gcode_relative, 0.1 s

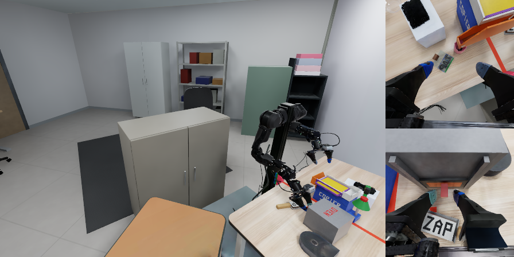R 324 -161 50, 77 -10 -63, -14 -99 -1, 34. L 217 209 150, 58 -28 -76, -44 -90 -1, 94. Camera 590 -1112 843, -76 52 -39, 56 83 0

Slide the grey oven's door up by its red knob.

T1 G91 G1 X0.0 Y0.4 Z0.2 A0.0 B0.0 C0.0 S22.1
T2 G91 G1 X0.0 Y0.0 Z0.0 A0.0 B0.0 C0.0 S94.6
